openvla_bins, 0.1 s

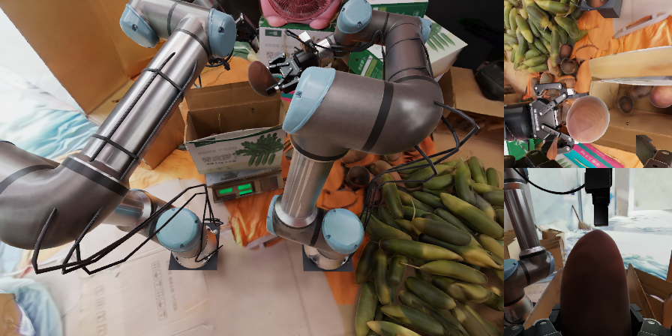R 39 -264 836, -89 42 16, -29 -81 51, 71. L -27 -305 749, 50 33 80, -85 38 38, 87. Camera 1128, -2 -47 -88

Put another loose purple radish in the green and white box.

129 128 128 128 128 128 89 128 128 128 128 128 128 255
